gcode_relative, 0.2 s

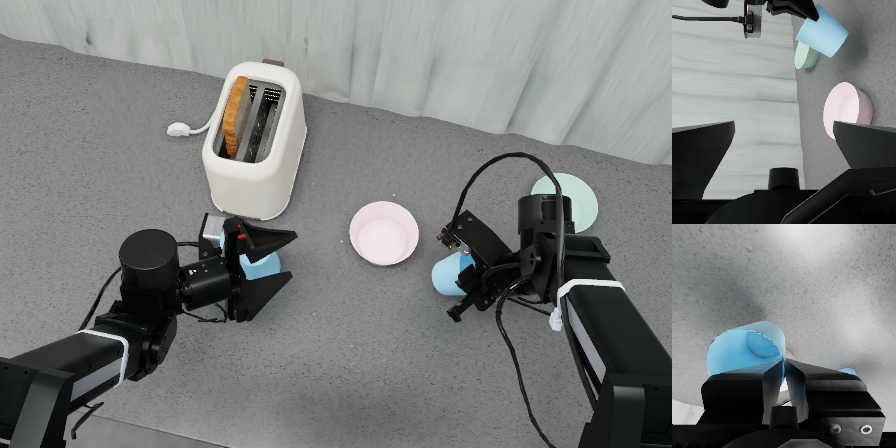R 374 -180 139, 18 38 -90, -71 69 15, 3. L 359 72 218, 48 -84 -24, -33 8 -94, 81. Camera 64 -4 991, 41 2 -91, 9 -100 2

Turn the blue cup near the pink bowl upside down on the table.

T1 G91 G1 X-4.3 Y20.3 Z8.2 A7.9 B-2.0 C0.4 S0.0
T2 G91 G1 X-0.1 Y-0.7 Z0.0 A0.0 B0.0 C0.0 S82.4
